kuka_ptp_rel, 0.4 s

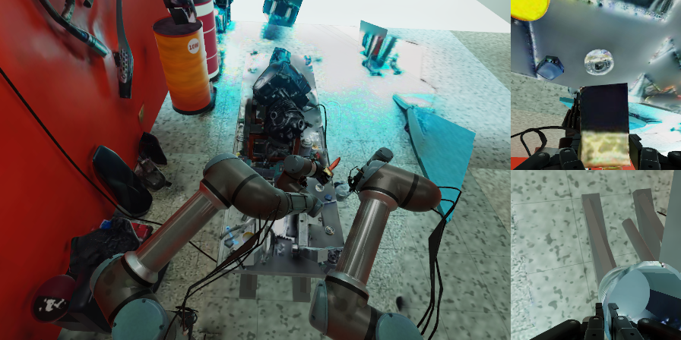R joints 64 -13 54 -127 -78 -16, 789 -482 -70, 2 21 -98, 18 96 22, 8. L joints 46 -19 64 -185 -101 15, 736 -293 124, 40 -65 -64, 88 47 8, 53. Camera -108 46 1123, 65 1 -76, 4 -100 2

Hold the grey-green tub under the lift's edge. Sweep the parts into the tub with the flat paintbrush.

R: PTP_REL {A1 0.17, A2 -0.11, A3 0.30, A4 -0.22, A5 0.01, A6 0.18}
R: GRIP(0.0)
L: PTP_REL {A1 0.03, A2 -0.06, A3 0.70, A4 -0.64, A5 -0.02, A6 0.02}
L: GRIP(13.6)
